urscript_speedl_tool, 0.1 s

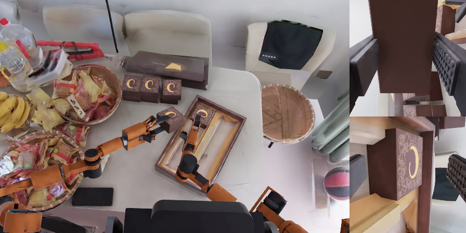R 117 1291 618, 21 45 87, 22 -89 41, 71. L -18 1171 560, 78 32 54, -11 92 -39, 42. Camera 1364, 2 89 45, 100 -2 0

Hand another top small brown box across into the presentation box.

speedl(in_tool([0.042, 0.062, -0.094, 0.09, 0.43, -0.03]), a=5) # right
rq_move(0) # right
speedl(in_tool([0.000, 0.000, 0.000, 0.00, 0.00, 0.00]), a=5) # left
rq_move(118) # left
